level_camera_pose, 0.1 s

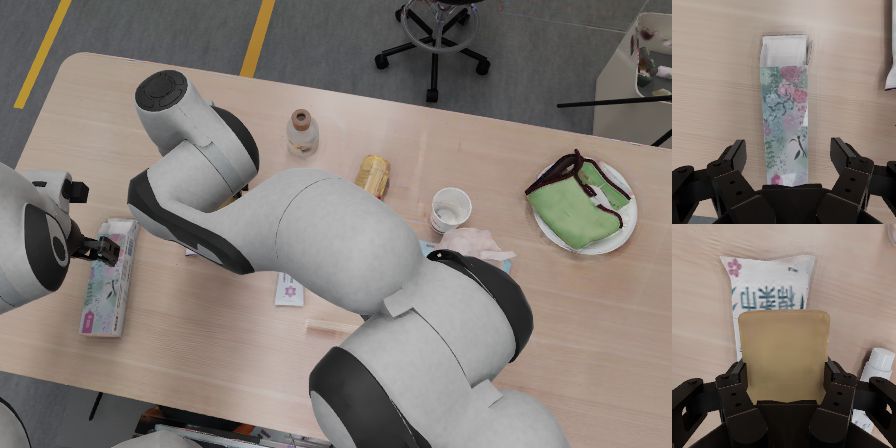R -217 906 386, 1 100 -1, 100 -1 8, 61. L -427 890 259, 0 100 1, 100 0 -3, 75. Camera 1010, 0 94 34, 100 0 0
R446726346501600499600499508061 L393723315500600501600500497075

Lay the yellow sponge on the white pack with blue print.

R443730349500600500600500507061 L393723315500600500600500497075
